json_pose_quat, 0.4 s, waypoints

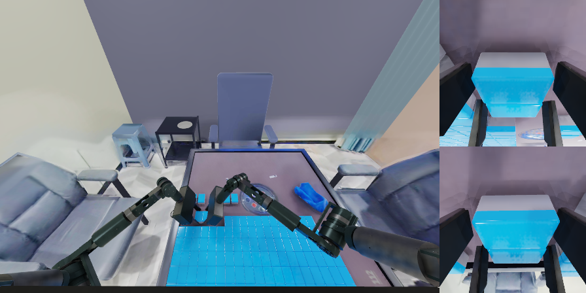R 494 66 26, 2 40 -91, -100 5 0, 64. L 494 118 25, -1 -41 -91, 100 -3 0, 64. Base. Camera 101 -2 769, 80 0 -61, 0 -100 0
{"right": {"position": [0.494, 0.066, 0.026], "rotation": [0.151, -0.675, 0.708, 0.141], "gripper": 0.064}, "left": {"position": [0.494, 0.118, 0.025], "rotation": [0.146, 0.700, 0.683, -0.149], "gripper": 0.064}, "base": [0.000, 0.000, 0.000]}

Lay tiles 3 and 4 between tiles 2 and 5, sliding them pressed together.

{"right": {"position": [0.494, 0.066, 0.025], "rotation": [0.152, -0.676, 0.707, 0.141], "gripper": 0.045}, "left": {"position": [0.494, 0.118, 0.024], "rotation": [0.145, 0.703, 0.681, -0.148], "gripper": 0.045}}
